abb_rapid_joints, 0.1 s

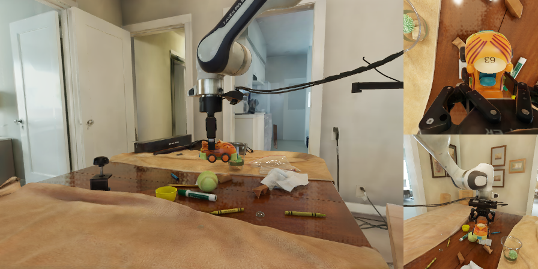R joints -20 23 13 -112 -6 132 -37, 601 -82 129, -3 2 -100, -55 83 4, 67. Camera 187 530 250, 59 -80 -11, -80 -59 -2
MoveAbsJ [-20.2,22.9,12.8,-112.0,-5.9,132.5,-37.3], vmax, fine, tool0;
g_MoveTo 67.4;

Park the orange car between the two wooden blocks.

MoveAbsJ [-19.6,17.0,10.2,-120.8,-4.8,137.6,-24.3], vmax, fine, tool0;
g_MoveTo 27.4;
